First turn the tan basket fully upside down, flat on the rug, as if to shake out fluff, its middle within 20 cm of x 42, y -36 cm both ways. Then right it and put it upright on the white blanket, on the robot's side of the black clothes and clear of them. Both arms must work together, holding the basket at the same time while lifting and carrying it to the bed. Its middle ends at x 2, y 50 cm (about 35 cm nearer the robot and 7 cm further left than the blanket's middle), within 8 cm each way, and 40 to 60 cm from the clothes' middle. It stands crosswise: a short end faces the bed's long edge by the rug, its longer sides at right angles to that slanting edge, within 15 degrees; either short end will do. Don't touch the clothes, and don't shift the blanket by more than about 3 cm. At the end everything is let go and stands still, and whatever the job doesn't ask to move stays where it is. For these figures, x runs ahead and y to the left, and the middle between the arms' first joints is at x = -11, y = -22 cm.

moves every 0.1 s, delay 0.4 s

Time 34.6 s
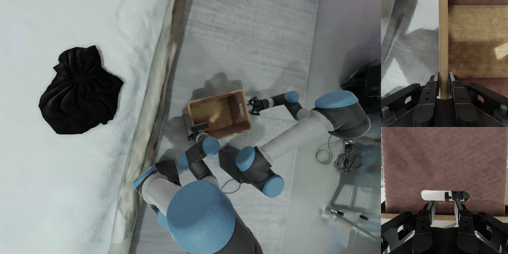C602 R643727260404486475525500403032 L552724221498600508597500524014

R489476519524471490500
R488483519524471490500
R484490518524471490500
R483494518524471490500
R481498518524471490500
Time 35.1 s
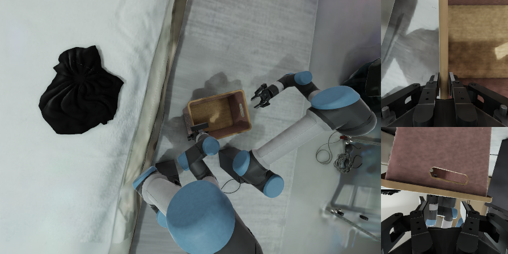C602 R647715268420510441560522423050 L552724221498600508597500524014

R481500518524470490500
R480501518523471490500
R480501518524471490500
R482501516521474491500
R484501514519477492500
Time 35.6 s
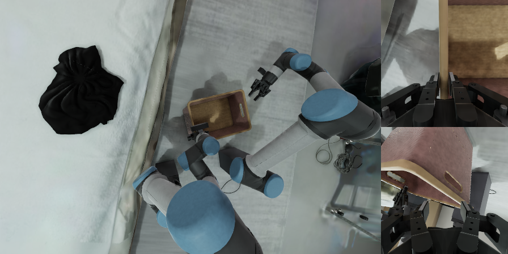C602 R640711276456547423590531468050 L552724221498600508597500524014

R488501510513483495500
R491501507510488496500
R495501503504494498500
R497502500502498499500
R498502499
